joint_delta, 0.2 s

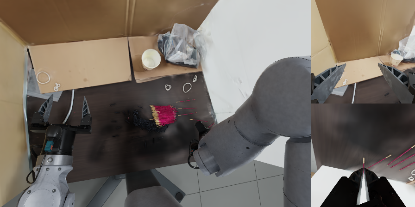R joints 12 -92 -90 -131 80 37 -32, 199 -292 41, 23 -41 -88, 87 49 0, 1. L joints 138 -65 -92 -135 -20 11 8, 351 202 196, 95 -13 -29, -14 -99 -1, 83. Camera 271 68 713, 9 -22 -97, -10 -97 21

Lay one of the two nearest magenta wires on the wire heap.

R544495515462508505504499
